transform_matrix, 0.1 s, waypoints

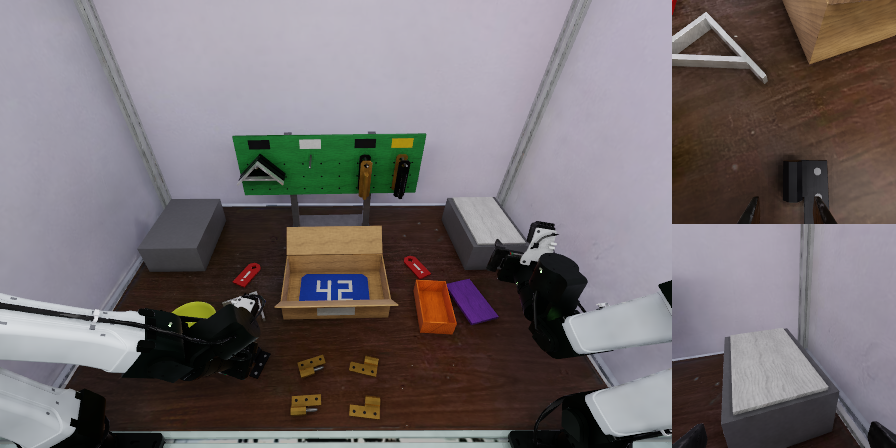R 354 -419 170, 96 -26 -8, -27 -96 -2, 94. L 180 186 51, 55 -18 -81, -32 -95 0, 32. Camera -162 2 664, 77 0 -63, 0 -100 0
right matrix: 0.072 -0.266 0.961 0.354 -0.038 -0.964 -0.264 -0.419 0.997 -0.017 -0.079 0.170; gripper: 0.094
left matrix: 0.769 -0.321 0.552 0.180 -0.263 -0.947 -0.185 0.186 0.582 -0.003 -0.813 0.051; gripper: 0.032

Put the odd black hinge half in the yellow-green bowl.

right matrix: 0.071 -0.266 0.961 0.354 -0.038 -0.964 -0.264 -0.419 0.997 -0.018 -0.079 0.170
left matrix: 0.761 -0.323 0.562 0.184 -0.257 -0.946 -0.196 0.182 0.595 0.005 -0.804 0.052; gripper: 0.031
